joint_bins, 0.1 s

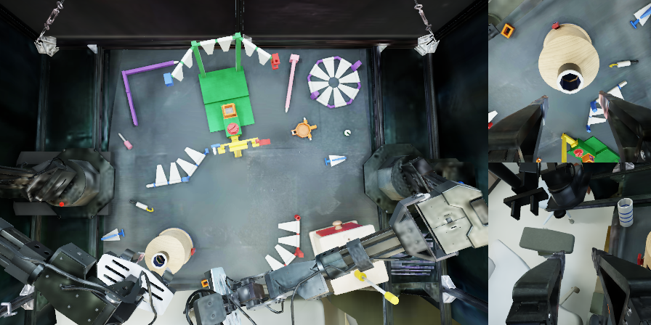R joints 27 23 -2 35 -1 -12, -304 113 216, -43 83 -35, 88 31 -35, 28. L joints -35 -4 9 -1 86 84, -186 194 216, 0 1 -100, 51 86 0, 55. Camera -20 6 857, 9 -2 -100, -1 -100 2

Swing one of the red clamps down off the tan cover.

129 130 129 143 122 113 112 128 128 128 128 128 128 225
